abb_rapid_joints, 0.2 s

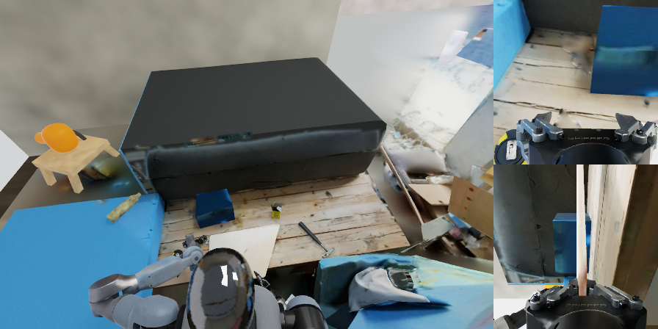R joints -83 69 5 70 90 -9 -50, 313 -75 57, 80 61 -1, 0 -1 -100, 10. L joints 25 -33 43 -110 -94 -1 -66, 492 286 144, 65 22 -72, 31 -95 -1, 94. Camera -93 -65 1387, 69 2 -72, -1 -100 -3
T_ROB_R: MoveAbsJ [-82.7,69.0,5.4,70.1,90.1,-9.5,-50.4], vmax, fine, tool0;
T_ROB_R: g_MoveTo 10.1;
T_ROB_L: MoveAbsJ [25.1,-33.5,42.6,-109.9,-94.3,-1.3,-65.8], vmax, fine, tool0;
T_ROB_L: g_MoveTo 94.4;

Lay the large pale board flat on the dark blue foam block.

T_ROB_R: MoveAbsJ [-82.6,68.9,5.3,70.1,90.3,-9.4,-50.6], vmax, fine, tool0;
T_ROB_R: g_MoveTo 0.0;
T_ROB_L: g_MoveTo 94.2;
